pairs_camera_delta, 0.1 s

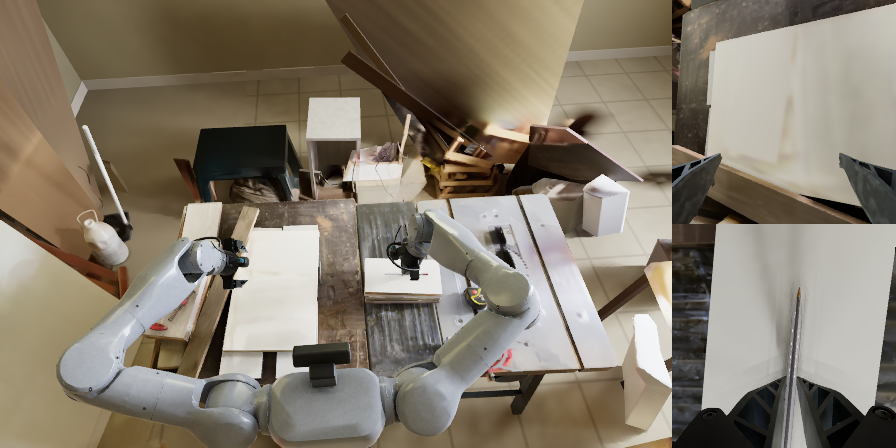R 216 156 1326, -14 58 80, -7 -82 57, 6. L -274 126 1233, 32 16 93, 4 98 -19, 81. Camera 1271, -2 -57 -82

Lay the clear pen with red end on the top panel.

R: position x=+0 y=+1 z=+1 rotation rx=-0.1 ry=-0.1 rz=+0.1 grip=-6 | L: position x=+0 y=+0 z=+0 grip=+1
